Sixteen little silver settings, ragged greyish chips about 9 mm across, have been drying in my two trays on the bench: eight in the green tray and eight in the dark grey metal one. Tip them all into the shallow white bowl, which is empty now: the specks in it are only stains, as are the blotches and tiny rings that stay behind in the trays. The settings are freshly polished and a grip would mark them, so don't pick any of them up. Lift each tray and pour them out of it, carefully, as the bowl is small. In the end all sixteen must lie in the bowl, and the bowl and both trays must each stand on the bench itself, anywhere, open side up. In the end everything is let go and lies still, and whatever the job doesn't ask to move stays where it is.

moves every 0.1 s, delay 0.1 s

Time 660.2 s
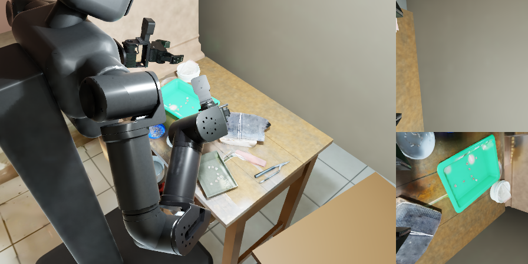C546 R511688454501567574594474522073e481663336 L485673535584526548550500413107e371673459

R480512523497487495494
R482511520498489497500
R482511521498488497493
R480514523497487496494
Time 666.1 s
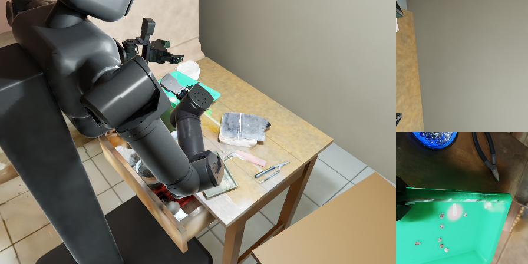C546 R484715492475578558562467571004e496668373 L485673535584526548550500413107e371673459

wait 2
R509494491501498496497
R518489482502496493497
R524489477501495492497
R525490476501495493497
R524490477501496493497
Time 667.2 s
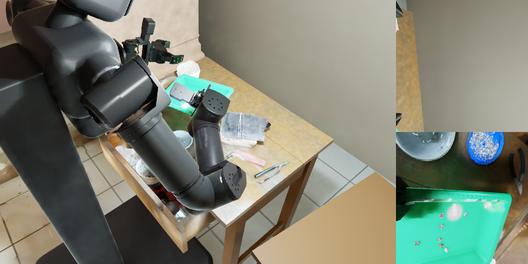C546 R501707475484580558544453577004e506659356 L485673535584526548550500413107e371673459

R524492474502495491497
R522492475502496492497
R522493474502496491497
R521491473503495489497
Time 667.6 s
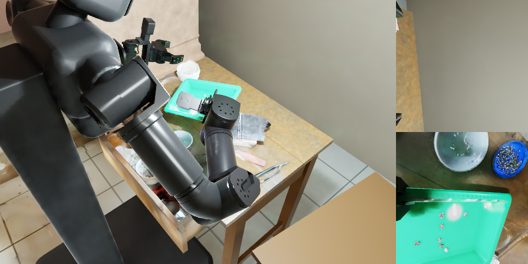C546 R510704465490580560532446578004e511651346 L485673535584526548550500413107e371673459

R519493475502496490497
R518493475503496489497
R518492474504495488497
R512496479502497492497
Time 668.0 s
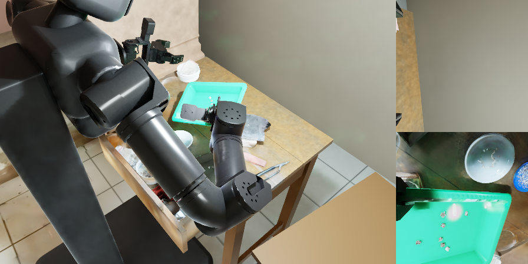C546 R518700455498577564517437576004e513641335 L485673535584526548550500413107e371673459

R508497482503497491497
R506496482505497489497
R505498483502498491497
R501498486503498491497
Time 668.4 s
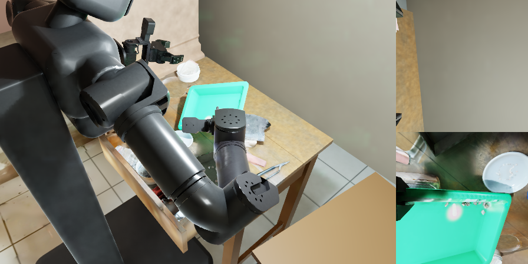C546 R522697448507573568503432573004e513631328 L485673535584526548550500413107e371673459

R500496489505498490497
R498499488503499491497
R493495490504500489497
R488491491505499487497
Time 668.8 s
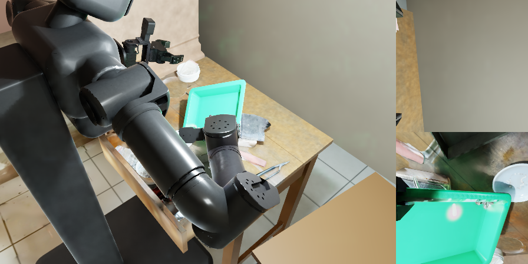C546 R524695444517567573491428568004e513626323 L485673535584526548550500413107e371673459

R488496493503499493497
R493502496
R499502499
R499501499
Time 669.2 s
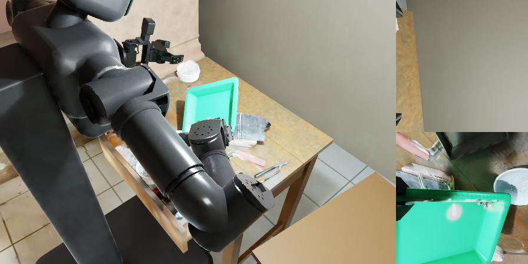C546 R521693443522562575483426566004e512624321 L485673535584526548550500413107e371673459

R499502499
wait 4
R496501499502500496497
R492502499505500492497
R484503496506500490497
R483501494506500487497
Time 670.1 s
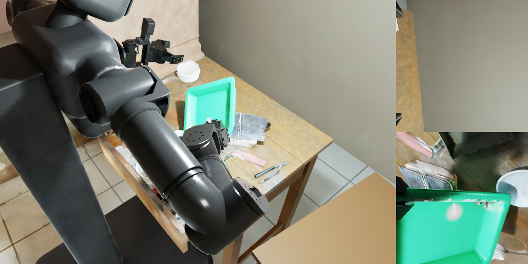C546 R520693442528556578476425562004e510626320 L485673535584526548550500413107e371673459

R482501493505500488497
R484502493505500490497
R487502494504500492497
R489501495503500493497
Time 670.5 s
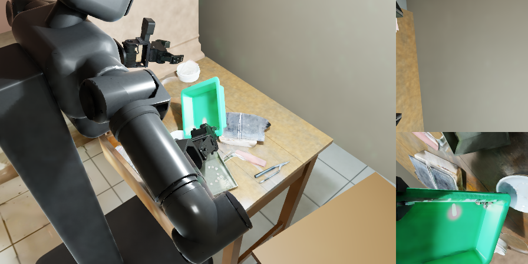C546 R514692440537543582462426555004e504631319 L485673535584526548550500413107e371673459

R491499495503501493497
R491499495503501493497
R491500495503500493497
R491500495503500493497
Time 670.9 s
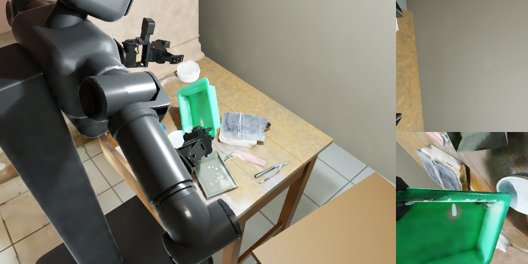C546 R510691439542534584454428552004e500634318 L485673535584526548550500413107e371673459

R491500496503500493497
R491500496503500493497
R492500495503501493497
R491500495503501493497
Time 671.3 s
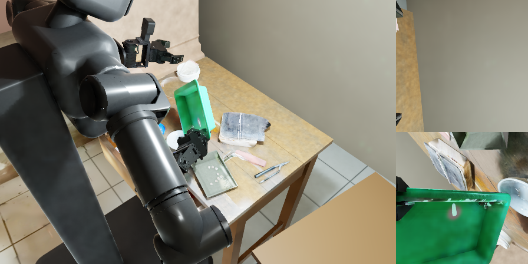C546 R507690437545524586446431548004e496637317 L485673535584526548550500413107e371673459

R491501495503500493497
R491501495502500493497
R491501495503500492497
R491501495503501492497
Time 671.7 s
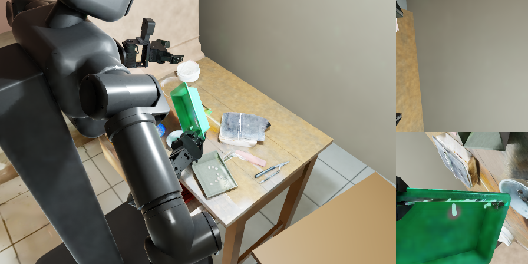C546 R503689436547515587438435544004e491641317 L485673535584526548550500413107e371673459

R491503495503501493497
R492503496503501494497
R494502497502500495497
R495501497502500496497
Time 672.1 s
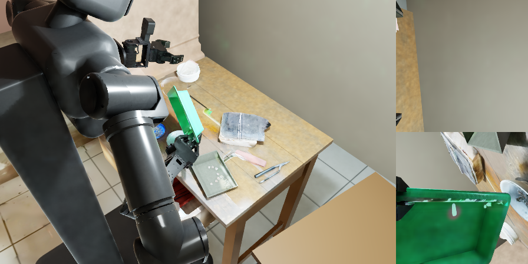C546 R500689434548506587432440542004e486645317 L485673535584526548550500413107e371673459

R496501497502500495497
R496502498501500496497
R497502498501501496497
R497500498502501496497
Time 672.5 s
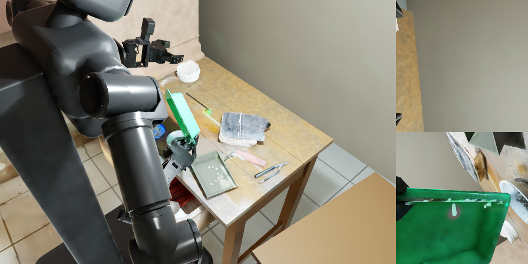C546 R498689433548501588428444540004e483647318 L485673535584526548550500413107e371673459

R499501498
hold
hold
hold
